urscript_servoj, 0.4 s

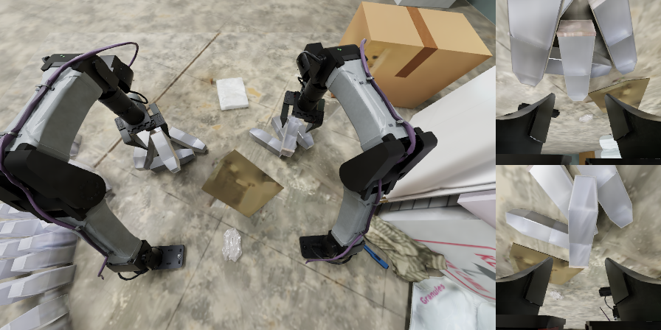R joints 11 128 130 -82 4 28, 429 -219 154, 18 -4 -98, -28 -96 -2, 87. L joints 1 123 120 -84 1 -28, 391 297 147, 4 -1 -100, 48 -87 3, 83. Camera 96 -5 613, 37 -5 -93, -6 -100 3
servoj([0.1973, 2.2362, 2.2670, -1.4272, 0.0685, 0.4804]) # right
rq_move(0) # right
servoj([0.0183, 2.1490, 2.0941, -1.4748, 0.0167, -0.4875]) # left
rq_move(12) # left

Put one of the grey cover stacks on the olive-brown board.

servoj([0.1835, 2.3512, 2.4256, -1.5484, 0.0523, 0.5102]) # right
servoj([0.0123, 2.1623, 2.1194, -1.5326, 0.0079, -0.4979]) # left
rq_move(16) # left
